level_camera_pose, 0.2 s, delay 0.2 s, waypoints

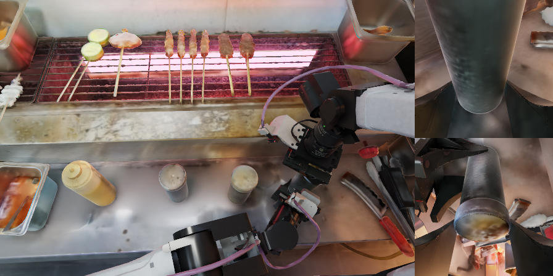R 266 561 209, 0 100 0, 48 0 88, 61. L 264 683 201, 57 -1 82, 82 -1 -58, 57. Camera 708, 1 89 46, 100 -1 0
R567640302500600500548500588061 L566671300557499582582499442057

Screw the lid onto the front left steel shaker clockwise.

R566638303500600500548500588080 L566670300557499582582500443087
